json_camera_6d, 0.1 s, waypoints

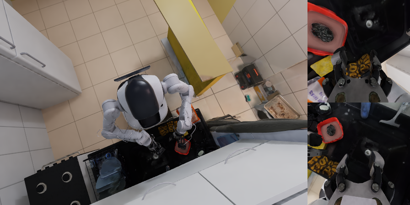R 43 421 1313, 55 61 57, -65 74 -16, 62. L 179 347 1383, -28 68 68, -94 -4 -35, 67. Camera 1631, 0 -20 -98
{"right": {"position": [0.043, 0.421, 1.313], "rotation": [0.521, 0.283, -0.805, -0.654, 0.739, -0.163], "gripper": 0.062}, "left": {"position": [0.179, 0.347, 1.383], "rotation": [0.208, 0.736, -0.644, -0.936, -0.040, -0.349], "gripper": 0.067}}

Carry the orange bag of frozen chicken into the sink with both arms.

{"right": {"position": [0.055, 0.415, 1.319], "rotation": [0.485, 0.285, -0.827, -0.688, 0.708, -0.159], "gripper": 0.063}, "left": {"position": [0.192, 0.336, 1.383], "rotation": [0.208, 0.733, -0.647, -0.938, -0.039, -0.345], "gripper": 0.068}}
